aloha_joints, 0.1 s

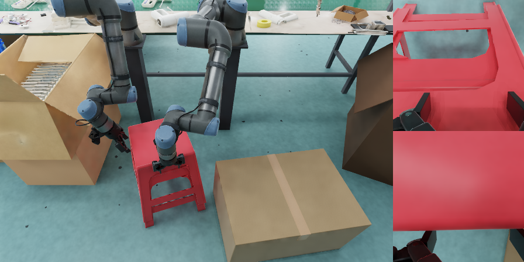R joints -283 -172 -39 -68 84 -213, -752 35 488, 19 5 -98, 32 -95 1, 83. L joints -262 -152 -95 -27 111 -281, -612 258 495, 11 -34 -93, 95 31 0, 86. Camera -1394 -103 1449, 68 1 -73, 1 -100 -1
[-4.567, -2.657, -1.654, -0.464, 1.930, -4.913, 0.98, -4.947, -2.998, -0.689, -1.194, 1.473, -3.709, 0.94]

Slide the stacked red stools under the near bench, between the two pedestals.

[-4.555, -2.645, -1.707, -0.417, 1.939, -4.891, 0.99, -4.950, -2.950, -0.785, -1.143, 1.469, -3.699, 0.95]
